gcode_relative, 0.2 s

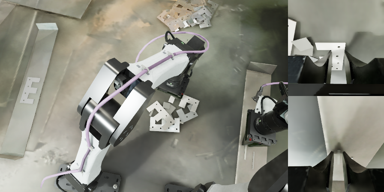R 207 -320 17, -2 1 -100, -8 -100 -1, 16. L 335 -75 13, 0 0 -100, 97 -25 0, 23. Camera 67 4 696, 33 6 -94, 17 -99 0

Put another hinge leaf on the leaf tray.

T1 G91 G1 X1.0 Y3.9 Z20.1 A0.6 B0.0 C-5.4 S16.8
T2 G91 G1 X-0.5 Y2.5 Z15.2 A0.1 B0.0 C-0.4 S0.0
